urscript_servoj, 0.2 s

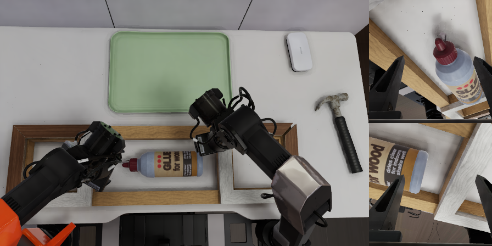R joints 39 114 -104 74 4 24, 254 -116 106, 0 9 -100, 24 -97 -9, 79. L joints -41 95 -72 52 -3 -104, 204 138 95, 10 -20 -97, 88 -44 18, 80. Camera 146 1 873, 21 -6 -98, -2 -100 6
servoj([0.6770, 1.9901, -1.8178, 1.3002, 0.0648, 0.4266]) # right
rq_move(41) # right
servoj([-0.7200, 1.6564, -1.2491, 0.9159, -0.0535, -1.8074]) # left
rq_move(40) # left

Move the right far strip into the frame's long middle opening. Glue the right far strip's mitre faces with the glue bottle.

servoj([0.6419, 1.9852, -1.7940, 1.2967, 0.0787, 0.4951]) # right
rq_move(45) # right
servoj([-0.7764, 1.7216, -1.3176, 0.9135, -0.0657, -1.9458]) # left
rq_move(21) # left
